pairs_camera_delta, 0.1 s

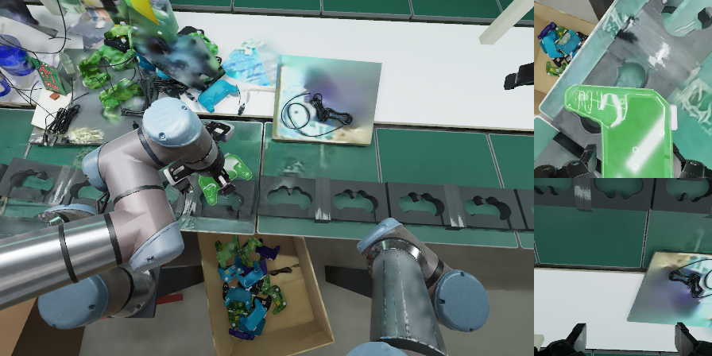R 462 -167 407, 0 -18 98, -100 -1 0, 88. L -123 -7 653, 9 26 96, -56 -78 27, 73. Camera 1507, 1 -33 -94

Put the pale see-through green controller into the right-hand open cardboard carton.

L: position x=+48 y=+109 z=-28 rotation rx=-2.5 ry=+0.1 rz=+4.6 grip=-39
